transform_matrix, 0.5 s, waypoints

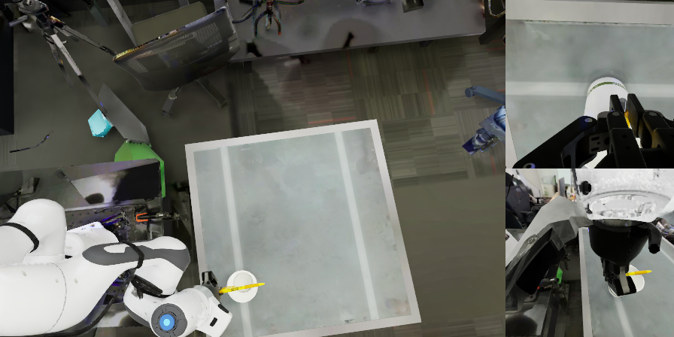R 376 -157 129, 18 1 -98, -5 100 1, 12. Camera 496 -25 1256, 2 18 -98, 99 -12 0
matrix: -0.982 -0.046 0.185 0.376 -0.044 0.999 0.015 -0.157 -0.185 0.006 -0.983 0.129; gripper: 0.012

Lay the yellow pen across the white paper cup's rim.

matrix: -0.982 -0.065 0.177 0.379 -0.065 0.998 0.008 -0.157 -0.177 -0.004 -0.984 0.127; gripper: 0.000
